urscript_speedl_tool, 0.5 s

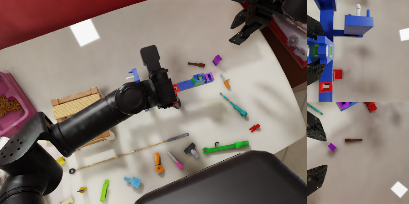R 287 742 440, -25 97 5, 20 0 98, 49. L 5 795 233, -8 97 24, 95 1 30, 36. Camera 942, 0 97 24, 100 0 0

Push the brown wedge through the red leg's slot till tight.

speedl(in_tool([0.000, 0.000, 0.000, 0.00, 0.00, 0.00]), a=5) # right
rq_move(120) # right
speedl(in_tool([-0.005, 0.001, 0.019, -0.02, 0.01, 0.00]), a=5) # left
rq_move(255) # left
